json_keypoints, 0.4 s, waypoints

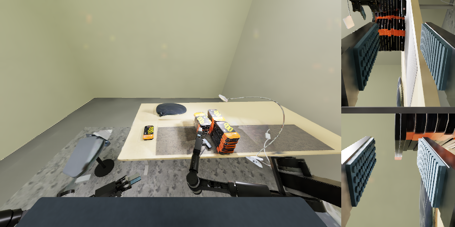R 625 -225 166, 94 -34 0, 0 0 -100, 35. L 354 204 42, 46 -89 0, 0 0 -100, 35. Base. Camera 103 0 705, 81 0 -58, 0 -100 0
{"right": {"points": [512.3, -183.6, 166.1, 625.1, -224.7, 193.3, 625.0, -224.5, 138.0]}, "left": {"points": [298.5, 310.6, 42.6, 353.9, 204.3, 14.7, 354.2, 204.1, 69.5]}, "base": [0.0, 0.0, 0.000]}

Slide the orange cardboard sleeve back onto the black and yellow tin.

{"done": true}
